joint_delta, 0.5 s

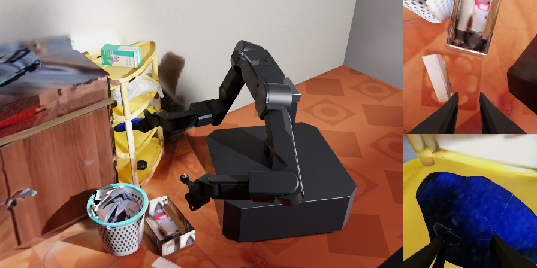R joints -22 11 24 -79 -9 -66 47, 624 -309 310, 57 -56 -60, -71 -70 -2, 49. L joints 10 -62 -30 100 52 -31 -57, 441 329 320, 19 -27 -94, -82 -58 0, 27. Torso joints 319. Base. Camera 612 1583 1538, -13 -82 -56, -99 16 0

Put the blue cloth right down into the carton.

R501502507495525486512489 L500500500500500500500501 B500500500
